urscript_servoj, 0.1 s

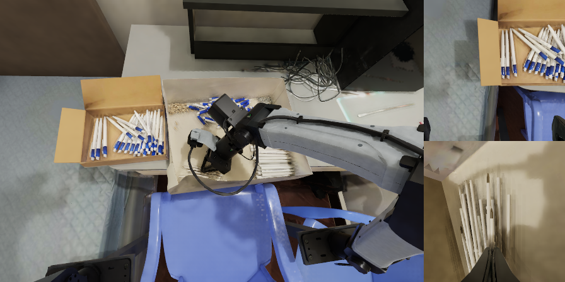R joints 40 121 80 -39 -41 -18, 245 21 28, -32 59 -74, 78 -28 -56, 3. L joints 14 78 98 -84 6 12, 277 384 296, 45 0 -89, 2 -100 1, 98. Camera 153 35 530, 33 -8 -94, -11 -99 5
servoj([0.7044, 2.1102, 1.3976, -0.6756, -0.7157, -0.3105]) # right
rq_move(247) # right
servoj([0.2408, 1.3658, 1.7135, -1.4638, 0.1054, 0.2030]) # left
rq_move(0) # left

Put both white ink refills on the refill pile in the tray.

servoj([0.7168, 2.0979, 1.3770, -0.6680, -0.7425, -0.3133]) # right
rq_move(255) # right
